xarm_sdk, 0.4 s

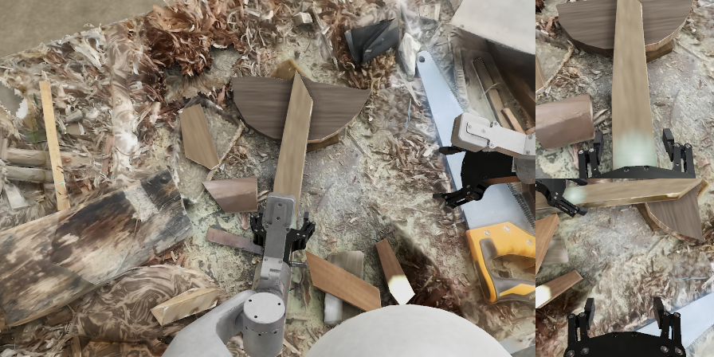R 316 -267 162, 27 55 -79, 90 -44 0, 70. L 340 -9 36, 70 -33 -64, -38 -92 6, 71. Camera 127 79 1162, 25 -7 -97, -27 -96 0
right.set_servo_cartesian([316.5, -266.8, 161.5, -179.9, -37.8, 63.7])
right.set_gripper_position(840)
left.set_servo_cartesian([339.8, -8.5, 35.6, 174.7, -50.1, -18.2])
left.set_gripper_position(850)

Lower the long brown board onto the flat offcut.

right.set_servo_cartesian([316.2, -267.0, 161.3, -179.8, -37.7, 63.6])
right.set_gripper_position(850)
left.set_servo_cartesian([340.3, -9.7, 36.4, 174.9, -50.5, -18.4])
left.set_gripper_position(413)
